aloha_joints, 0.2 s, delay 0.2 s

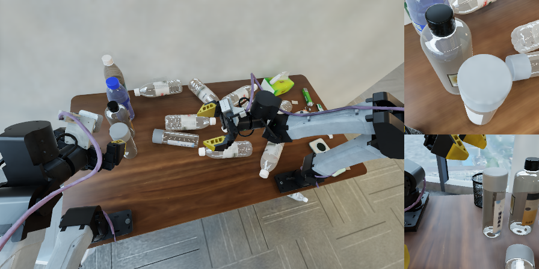R joints 49 86 35 44 -37 -5, 187 9 215, 5 99 -10, 100 -5 1, 93. L joints -8 30 40 -48 16 12, 198 291 219, 71 -38 -59, -47 -88 -1, 93. Camera -69 145 687, 43 -23 -87, -24 -96 13
[-0.143, 0.523, 0.692, -0.831, 0.277, 0.217, 0.99, 0.863, 1.503, 0.609, 0.776, -0.654, -0.083, 0.99]

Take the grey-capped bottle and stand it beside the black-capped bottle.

[-0.105, 0.540, 0.785, -0.925, 0.330, 0.258, 1.00, 0.863, 1.503, 0.609, 0.776, -0.654, -0.083, 0.99]
